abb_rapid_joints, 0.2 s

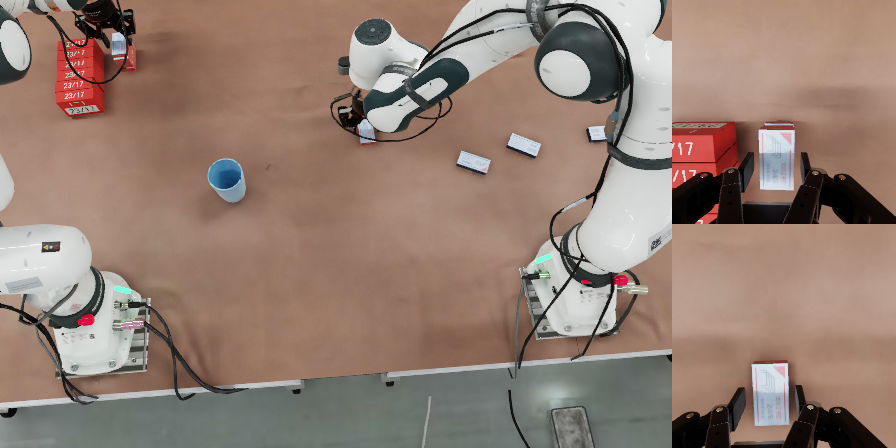R joints 31 30 14 -121 -13 150 54, 390 -110 22, 0 0 -100, 4 -100 0, 56. L joints 0 36 -3 -100 3 135 -7, 666 505 71, 0 0 -100, 5 -100 0, 53. Camera -277 4 1184, 34 -2 -94, -8 -100 -1
T_ROB_R: MoveAbsJ [31.1,30.2,14.3,-120.8,-13.4,149.7,53.5], vmax, fine, tool0;
T_ROB_R: g_MoveTo 55.6;
T_ROB_L: MoveAbsJ [-0.5,35.8,-2.7,-99.6,3.0,134.8,-6.5], vmax, fine, tool0;
T_ROB_L: g_MoveTo 53.4;

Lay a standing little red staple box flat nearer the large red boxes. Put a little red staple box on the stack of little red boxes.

T_ROB_R: MoveAbsJ [28.0,25.1,16.6,-123.1,-10.6,146.4,51.0], vmax, fine, tool0;
T_ROB_R: g_MoveTo 57.9;
T_ROB_L: MoveAbsJ [-0.7,31.9,-3.0,-101.0,2.9,132.2,-7.0], vmax, fine, tool0;
T_ROB_L: g_MoveTo 58.0;
